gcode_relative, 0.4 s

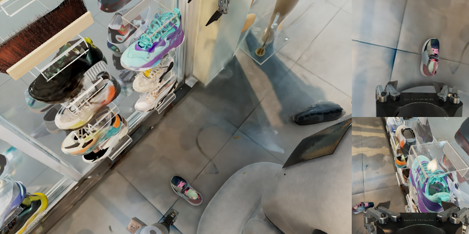R 574 -264 720, 25 62 -74, 95 -29 7, 103. L 241 232 267, 1 -34 -94, 20 -92 33, 75. Camera 190 265 1355, 28 -31 -91, -75 -67 0

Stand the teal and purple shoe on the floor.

T1 G91 G1 X-1.3 Y4.0 Z-1.4 A-2.7 B1.8 C4.9 S103.4
T2 G91 G1 X0.6 Y-0.3 Z-0.2 A-0.1 B0.1 C0.0 S75.7
